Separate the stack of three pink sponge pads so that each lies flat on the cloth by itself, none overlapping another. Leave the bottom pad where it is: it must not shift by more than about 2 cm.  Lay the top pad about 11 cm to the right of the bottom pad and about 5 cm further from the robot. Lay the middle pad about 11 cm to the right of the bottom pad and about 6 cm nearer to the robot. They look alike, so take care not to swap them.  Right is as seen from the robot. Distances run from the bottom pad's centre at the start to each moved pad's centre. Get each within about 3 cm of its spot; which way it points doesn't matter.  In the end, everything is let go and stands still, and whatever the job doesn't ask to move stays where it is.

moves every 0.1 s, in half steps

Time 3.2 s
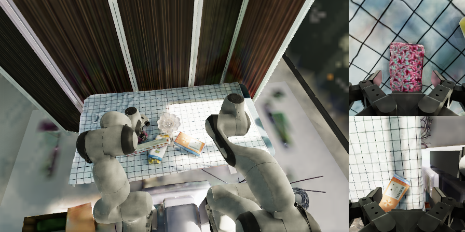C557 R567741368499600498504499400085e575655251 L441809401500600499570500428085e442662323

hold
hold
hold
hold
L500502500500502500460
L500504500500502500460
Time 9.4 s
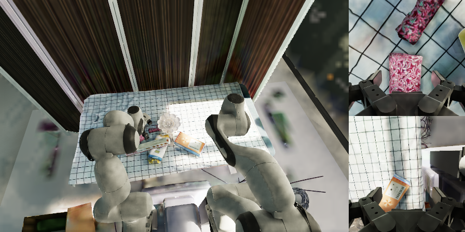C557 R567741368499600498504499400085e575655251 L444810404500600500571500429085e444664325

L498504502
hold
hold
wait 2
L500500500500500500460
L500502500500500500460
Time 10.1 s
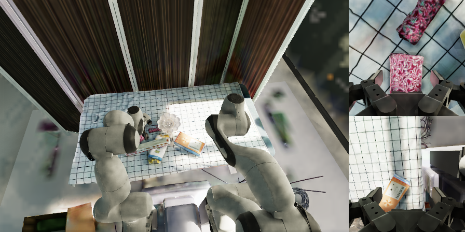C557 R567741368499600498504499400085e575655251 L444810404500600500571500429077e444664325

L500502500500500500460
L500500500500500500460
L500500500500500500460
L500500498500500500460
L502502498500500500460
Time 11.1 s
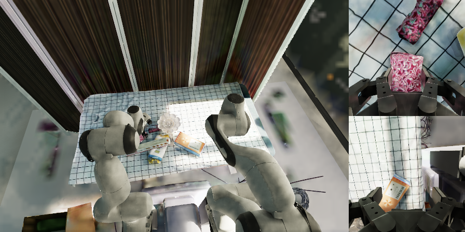C557 R567741368499600498504499400085e575655251 L444808404500600500570500429049e444663324

L506480497
L504492499
hold
hold
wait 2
L516500498495488491490
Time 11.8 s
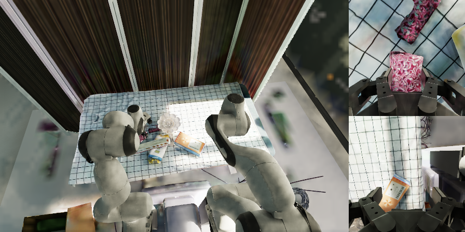C557 R567741368499600498504499400085e575655251 L445806403501600500572499430049e444661322

L535502493490474483490
L548504490487470478490
L545504492487472478490
L542504487487472480490
L539504483487472480490
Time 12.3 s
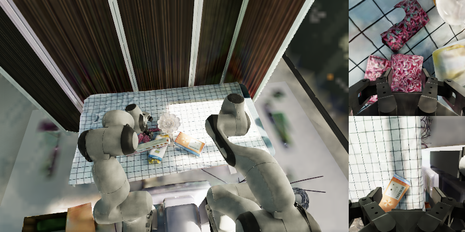C557 R567741368499600498504499400085e575655251 L456807400520598491585478453049e442663323

L529502476488472480490
L518502472489470478490
L503504478492480485490
L500504486495490491490
L504500499
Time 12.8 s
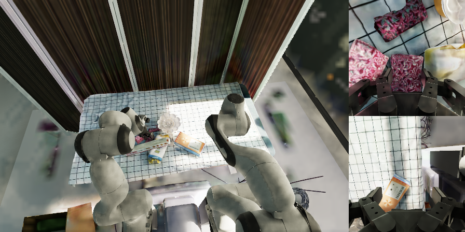C557 R567741368499600498504499400085e575655251 L459808395534593489589464471049e440663323

L506500499
hold
hold
hold
L500500500500500500518
L498502502500500500518
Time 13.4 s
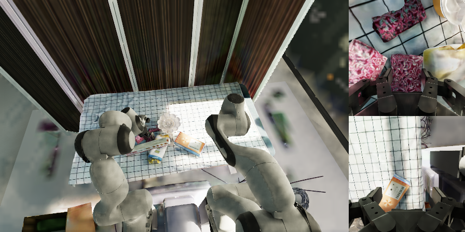C557 R567741368499600498504499400085e575655251 L459808395534593489589464471052e440663323

L498502502500500500518
L498500500500500500512
L500500500
hold
hold
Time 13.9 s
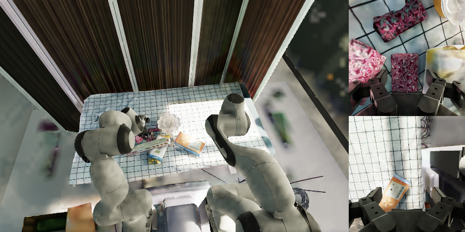C557 R567741368499600498504499400085e575655251 L459808395534593489589464471067e440663323

hold
L500504500503500506495
L498506500505500511495
L498506500504500515488
L496504499504500515493
L496502501504500515486
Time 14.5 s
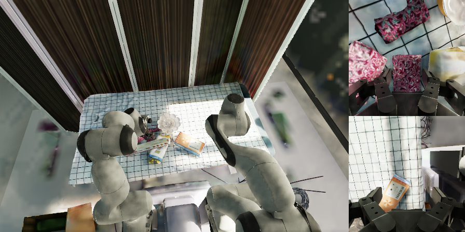C557 R567741368499600498504499400085e575655251 L459809396525596492592474470053e442662323

L498502498502500512491
L500500498501500508483
L498500502501500506490
L500500502502500502486
L506502501502500502494
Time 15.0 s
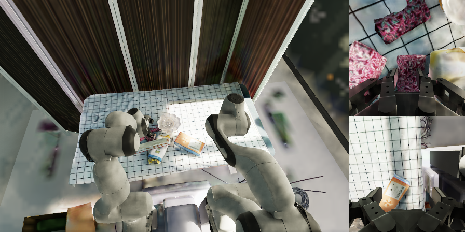C557 R567741368499600498504499400085e575655251 L459809396520598493593479469030e445662323

L510500499500500500495
L512500500
L508500499
L504500501
hold
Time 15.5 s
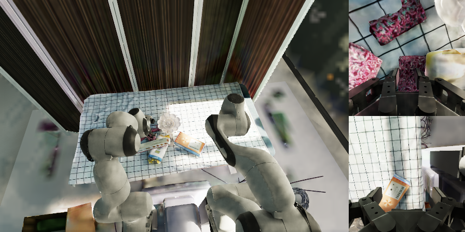C557 R567741368499600498504499400085e575655251 L461809396520598493593479469028e445662323

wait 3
L502500500500498498500
L504500501499498494500
L504500501499500494495
L504500503499500496495
L506500503
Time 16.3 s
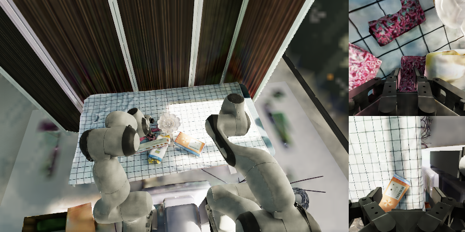C557 R567741368499600498504499400085e575655251 L462809396523597493592476470023e444662323

L506500501
hold
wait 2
L492482503499500504500
L481464508501500506500
L474434511504502513540
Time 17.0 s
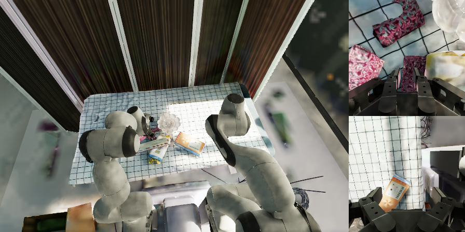C557 R567741368499600498504499400085e575655251 L460805397520598494593479470025e445660320

L475418509506502519540
L481422506505500521540
L487432504505500521540
L485452504505500521540
L488462502505500521531
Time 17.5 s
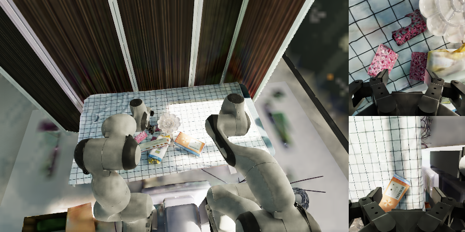C557 R567741368499600498504499400085e575655251 L456787400503600499595496468068e448654308

L494480499504500513522
L496494497501498504512
L494502497
L496500501
hold
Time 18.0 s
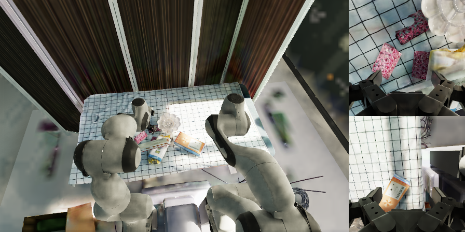C557 R567741368499600498504499400085e575655251 L456786400500600500595500469085e449653306

hold
hold
hold
hold
hold
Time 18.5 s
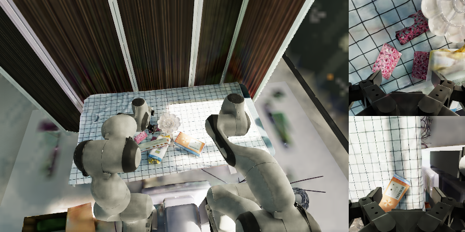C557 R567741368499600498504499400085e575655251 L456786400500600500595500469085e449653306

hold
hold
hold
hold
hold
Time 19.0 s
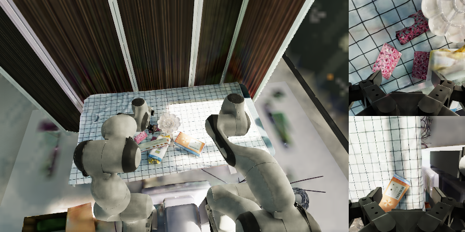C557 R567741368499600498504499400085e575655251 L456786400500600500595500469085e449653306

done
